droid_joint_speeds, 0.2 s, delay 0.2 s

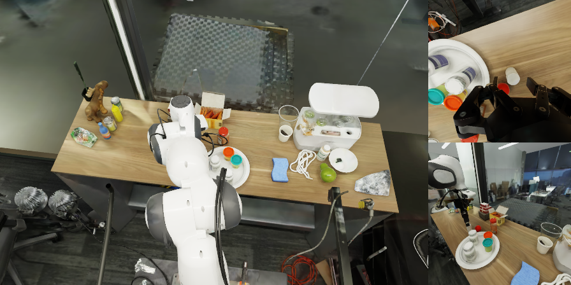R joints 20 30 -3 -102 1 132 34, 628 196 79, -1 -1 -100, 30 95 -1, 63. Camera 5 -3 1198, 52 7 -85, 14 -99 0

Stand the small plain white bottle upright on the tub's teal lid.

[0.00, 0.00, -0.01, 0.00, 0.00, 0.00, 0.00, 0.23]
